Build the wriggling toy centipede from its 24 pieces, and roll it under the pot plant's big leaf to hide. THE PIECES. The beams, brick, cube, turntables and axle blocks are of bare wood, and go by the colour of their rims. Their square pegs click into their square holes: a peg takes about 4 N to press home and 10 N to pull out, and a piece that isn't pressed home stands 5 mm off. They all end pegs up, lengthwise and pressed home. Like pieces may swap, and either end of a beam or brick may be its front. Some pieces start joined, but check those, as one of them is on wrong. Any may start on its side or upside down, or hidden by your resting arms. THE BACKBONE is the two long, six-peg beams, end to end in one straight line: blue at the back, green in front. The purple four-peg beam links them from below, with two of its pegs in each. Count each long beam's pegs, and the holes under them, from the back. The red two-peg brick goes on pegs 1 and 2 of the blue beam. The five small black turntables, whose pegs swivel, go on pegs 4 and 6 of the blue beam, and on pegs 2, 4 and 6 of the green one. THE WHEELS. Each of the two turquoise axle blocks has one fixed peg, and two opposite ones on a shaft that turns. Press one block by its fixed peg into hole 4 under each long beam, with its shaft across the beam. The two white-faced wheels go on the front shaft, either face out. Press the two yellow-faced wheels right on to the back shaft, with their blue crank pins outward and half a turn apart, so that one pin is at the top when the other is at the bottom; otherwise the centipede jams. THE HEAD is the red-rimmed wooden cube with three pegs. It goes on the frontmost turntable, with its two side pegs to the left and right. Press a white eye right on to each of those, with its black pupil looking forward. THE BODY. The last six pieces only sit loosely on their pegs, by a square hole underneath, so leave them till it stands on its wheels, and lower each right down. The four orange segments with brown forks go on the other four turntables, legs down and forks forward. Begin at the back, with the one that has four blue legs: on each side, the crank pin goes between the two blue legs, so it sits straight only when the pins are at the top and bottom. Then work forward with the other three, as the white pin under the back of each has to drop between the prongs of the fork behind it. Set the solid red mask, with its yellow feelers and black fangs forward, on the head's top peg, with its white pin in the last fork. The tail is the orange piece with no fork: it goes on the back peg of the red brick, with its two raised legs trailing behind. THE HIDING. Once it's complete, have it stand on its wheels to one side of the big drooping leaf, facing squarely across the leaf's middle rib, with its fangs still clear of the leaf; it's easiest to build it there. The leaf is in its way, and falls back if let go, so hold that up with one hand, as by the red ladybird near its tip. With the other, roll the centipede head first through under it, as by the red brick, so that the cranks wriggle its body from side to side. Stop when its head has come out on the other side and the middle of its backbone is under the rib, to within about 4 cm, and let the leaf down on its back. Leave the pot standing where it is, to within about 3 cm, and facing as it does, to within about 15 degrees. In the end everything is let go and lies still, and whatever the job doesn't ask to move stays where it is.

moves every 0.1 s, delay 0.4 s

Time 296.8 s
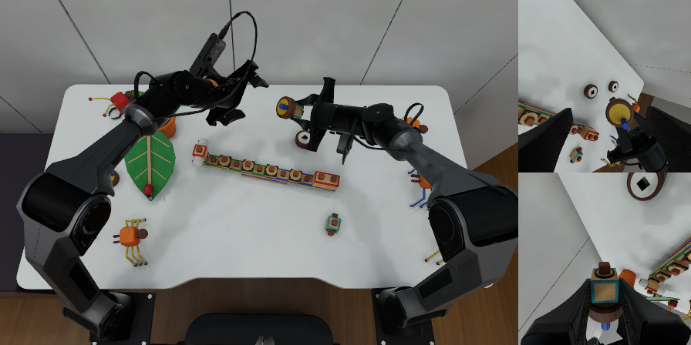C567 R524670360440561552475547415031 L495659360556575536565434538085

L462508498506510512500
L460509497506512513500
L465508497505511512500
L463509496505511512500
L461510494505512513500
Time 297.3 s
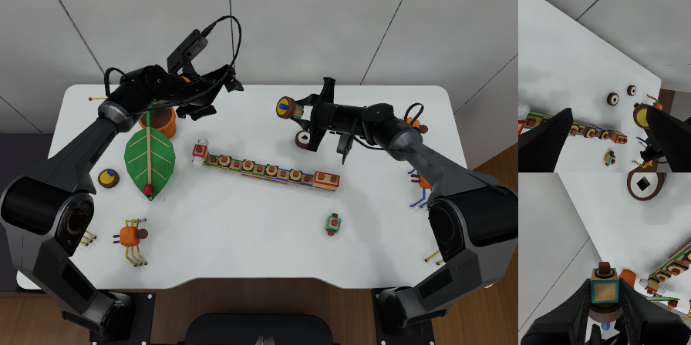C567 R524670360440561552475547415031 L480661361549579536578441522085

L466510494505511511500
L463511493505512512500
L461511492504513512500
L466510492503512511500
L465511491503513511500
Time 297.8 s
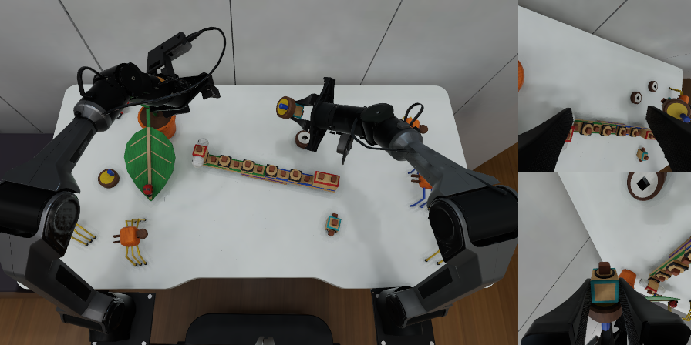C567 R524670360440561552475547415031 L464663360542584535588453506085

L463512489503514512500
L467511489503512510500
L465513487502513510500
L464514486502514511500
L469512487501513510500
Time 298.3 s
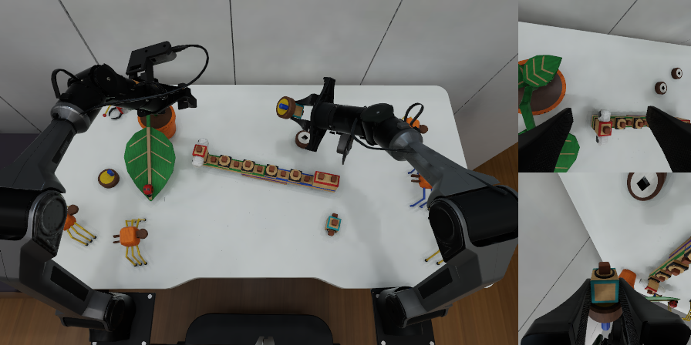C567 R524670360440561552475547415031 L450666358536587534593466488085

L467514485501514510500
L465515483501515510500
L470514484501513508500
L469515483500514508500
L468516481500516509500
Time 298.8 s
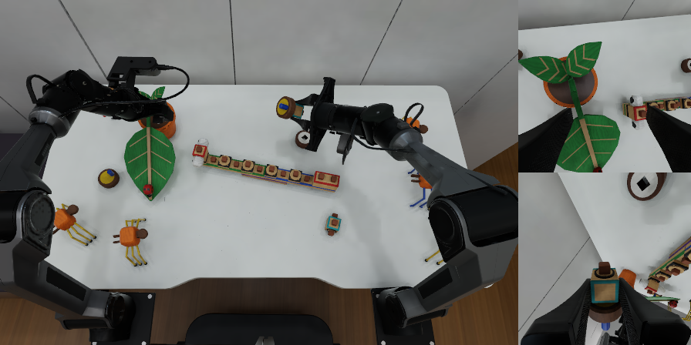C567 R524670360440561552475547415031 L436670355530590531594479471085

L472514482500514508500
L471517480500515508500
L469519478499516507500
L473517480499515506500
L473519478499516506500
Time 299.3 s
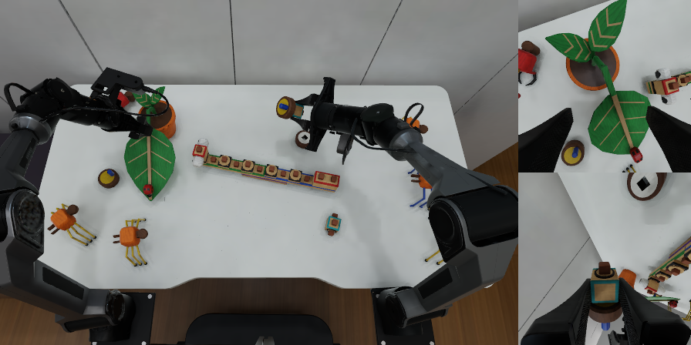C567 R524670360440561552475547415031 L423675349525593528588491453085

L474523476498517506500
L477523476498515505500
L477527475498516504500
L478530475497516504500
L479531476497515503500
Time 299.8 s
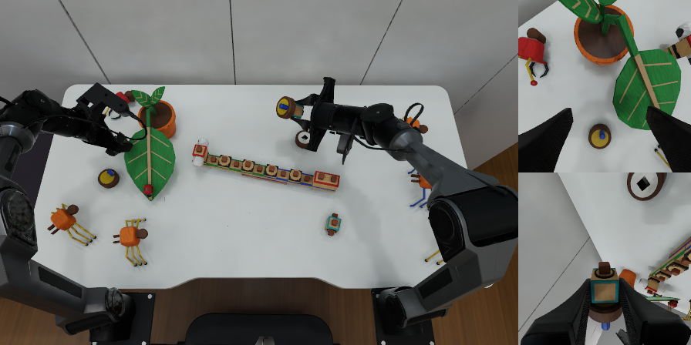C567 R524670360440561552475547415031 L411681343521594525578499437085

L483529478497513502500
L487527482498511502500
L491524484498508501500
L493521486498507501500
L495518488498505500500
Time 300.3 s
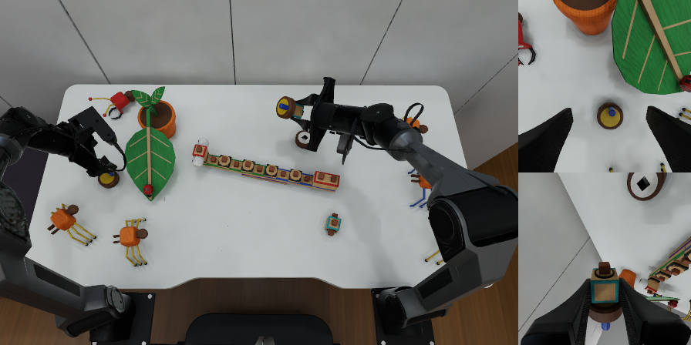C567 R524670360440561552475547415031 L402689335521596520563502422085

L496516489498504500500
L497515490498504500500
L498515490497503499500
L498515490497503499500
L498514490497503499500
